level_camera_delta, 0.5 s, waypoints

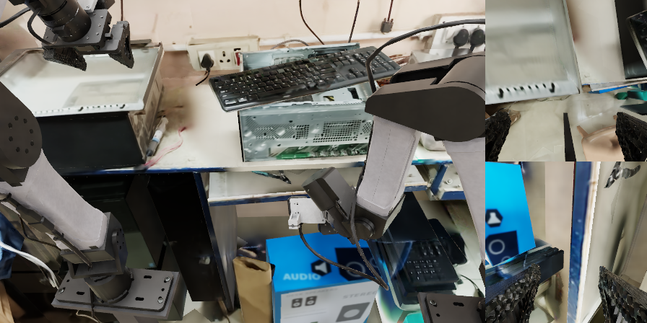R 148 618 519, -1 63 77, -3 -77 63, 56. L -271 252 569, 9 88 46, 99 -3 -14, 94. Camera 549, -6 67 74, 100 8 0

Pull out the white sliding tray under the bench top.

R496523541500500500499 L575518453495482477484
